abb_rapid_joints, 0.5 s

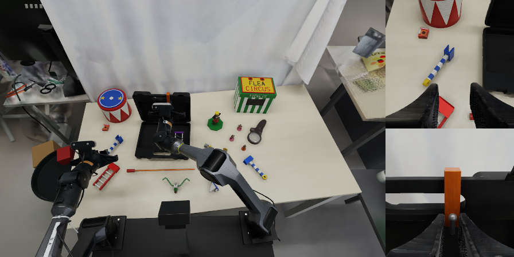R joints 47 137 -107 87 -55 -67, 508 53 206, 98 -8 -18, -8 -100 -1, 13. L joints 6 50 -31 -4 28 4, 259 314 221, 73 4 -68, 7 -100 1, 32. Camera -112 -33 950, 54 -3 -84, -5 -100 0
T_ROB_R: MoveAbsJ [47.0,137.1,-107.2,86.5,-55.1,-67.0], vmax, fine, tool0;
T_ROB_R: g_MoveTo 13.4;
T_ROB_L: MoveAbsJ [5.7,49.6,-31.1,-3.9,28.0,4.0], vmax, fine, tool0;
T_ROB_L: g_MoveTo 32.1;

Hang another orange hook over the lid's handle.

T_ROB_R: MoveAbsJ [47.0,137.1,-106.7,85.9,-55.3,-66.2], vmax, fine, tool0;
T_ROB_R: g_MoveTo 28.4;
T_ROB_L: g_MoveTo 33.0;
